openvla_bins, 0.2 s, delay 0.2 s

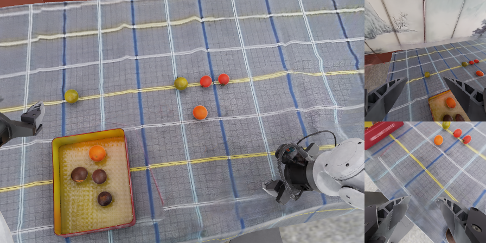R 213 122 834, -35 13 93, 60 -73 33, 58. L -332 -38 740, 11 -50 86, 99 14 -5, 79. Camera 901, 0 -40 -92

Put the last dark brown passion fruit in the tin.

167 131 133 128 128 128 191 128 128 128 128 128 128 255
